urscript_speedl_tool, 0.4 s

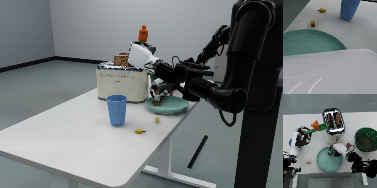R 74 409 1195, -37 50 -78, -92 -10 37, 29, tips -45 121 184, -47 171 203, -49 123 148, -68 130 137, -88 137 128. L 3 140 1109, 12 -49 86, -98 -19 2, 14, tips 36 116 189, 39 168 200, 43 125 148, 65 130 141, 85 134 133. Camera 403, 0 31 95, 100 0 0

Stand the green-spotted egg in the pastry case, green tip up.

speedl(in_tool([-0.009, -0.002, 0.007, 0.00, 0.00, 0.00]), a=5) # right
rq_move(255) # right
set_thumb([0.000, 0.000, 0.000]) # right
set_index([0.000, 0.000, 0.000]) # right
set_middle([0.000, 0.000, 0.000]) # right
set_ring([0.000, 0.000, 0.000]) # right
set_little([0.000, 0.000, 0.000]) # right
speedl(in_tool([0.000, 0.000, 0.000, 0.00, 0.00, 0.00]), a=5) # left
rq_move(255) # left
set_thumb([0.000, 0.000, 0.000]) # left
set_index([0.000, 0.000, 0.000]) # left
set_middle([0.000, 0.000, 0.000]) # left
set_ring([0.000, 0.000, 0.000]) # left
set_little([0.000, 0.000, 0.000]) # left
